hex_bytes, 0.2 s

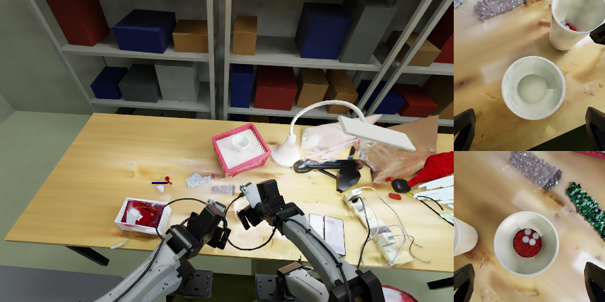R 105 764 351, -34 83 44, 79 0 62, 98. L -30 761 282, 24 83 51, 90 0 -43, 98. Camera 878, 2 77 64, 100 -3 0

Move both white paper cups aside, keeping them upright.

7FD7F98487FF7FC803000803807848800800800000
